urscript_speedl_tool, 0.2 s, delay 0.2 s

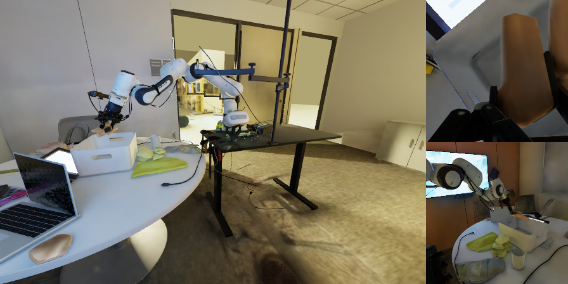R -627 185 890, -48 87 -8, 24 22 94, 57. Camera 445, 0 30 96, 100 0 0

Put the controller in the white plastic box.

speedl(in_tool([-0.071, 0.042, 0.147, 0.00, 0.00, 0.00]), a=5)
rq_move(205)
